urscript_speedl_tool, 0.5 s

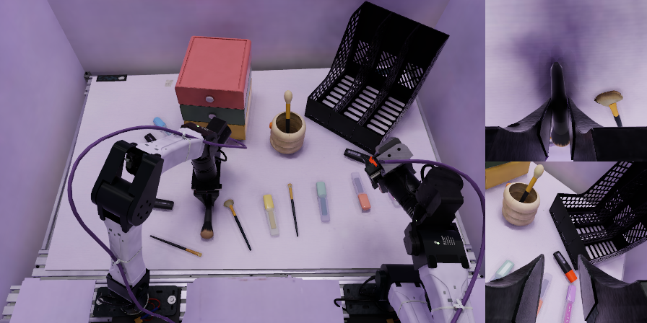R 272 692 444, -39 10 91, 82 -42 40, 38. L -120 929 451, 1 100 -2, 100 -1 -1, 17. Camera 942, -2 85 53, 100 3 0

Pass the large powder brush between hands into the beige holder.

speedl(in_tool([0.070, -0.084, 0.016, -0.03, 0.85, -1.01]), a=5) # right
rq_move(118) # right
speedl(in_tool([-0.021, 0.024, -0.152, -0.18, -0.10, -0.08]), a=5) # left
rq_move(255) # left
